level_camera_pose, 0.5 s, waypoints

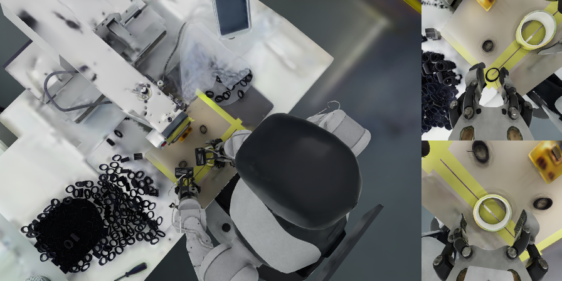R 2 1279 141, -49 87 -6, -12 0 99, 110. L -96 1240 33, -12 81 58, 99 10 6, 29. Camera 1313, 0 99 16, 100 0 0
R500820285451587494488500599110 L476810258488581558599510506029

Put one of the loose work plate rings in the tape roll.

R505812298450586506509498600095 L476810258488581558599510506010
